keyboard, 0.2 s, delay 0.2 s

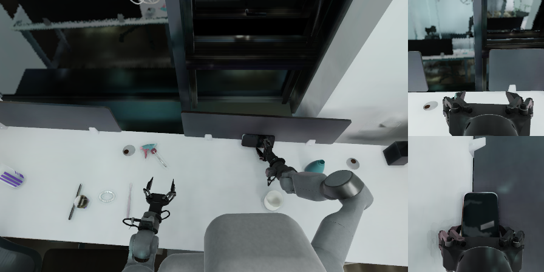R 270 1255 660, -34 39 86, 3 -91 42, 85. L -189 1084 393, 10 25 96, 99 0 -11, 89. Camera 1301, -1 87 49, 100 1 0

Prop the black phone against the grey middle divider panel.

R> a1 f1 s3 x15
